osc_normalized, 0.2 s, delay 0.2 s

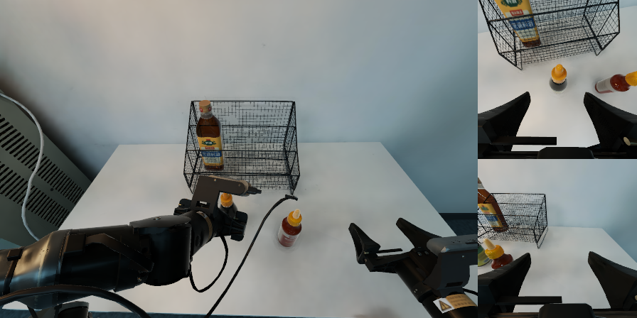R 183 -276 165, 96 9 -27, 10 -99 1, 100. L 218 72 161, 59 -15 -79, -25 -97 -1, 92. Camera 14 14 555, 69 2 -72, 1 -100 -2

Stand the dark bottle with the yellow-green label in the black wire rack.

[0.000, 0.000, 0.000, 0.000, 0.000, 0.000, -1.00, 0.094, -0.033, -0.138, 0.000, 0.000, 0.000, -0.85]
